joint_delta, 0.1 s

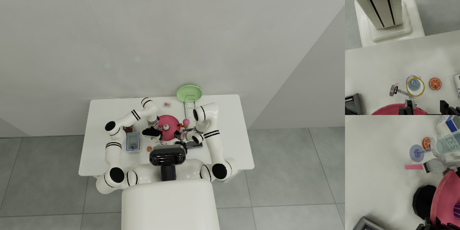R joints 107 89 -43 111 -23 -37 -98, 334 -68 116, 37 35 -86, 64 57 51, 6. L joints -78 -98 -60 -65 -79 100 -46, 308 64 193, -15 -2 -99, 23 97 -6, 49. Camera -187 -10 1438, 46 -3 -89, -9 -100 -1

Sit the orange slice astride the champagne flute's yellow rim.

R500500500500500500500494 L603546513395542437581501
